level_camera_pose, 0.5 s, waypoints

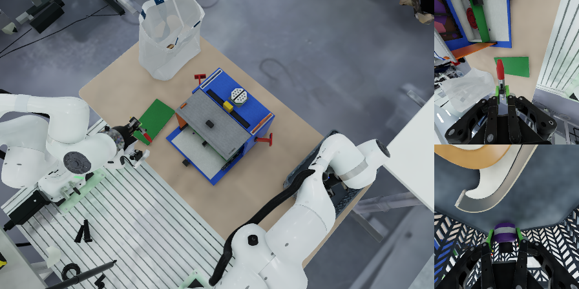R 357 1156 165, -45 86 -23, 47 1 -88, 50. L -296 1006 375, 21 78 59, -64 57 -52, 14. Camera 1183, 0 96 29, 100 0 0
R589789291455586477547501412050 L426752344521578559436557448014

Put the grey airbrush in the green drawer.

R589789291454586477547501412009 L423753348518577561443559443000
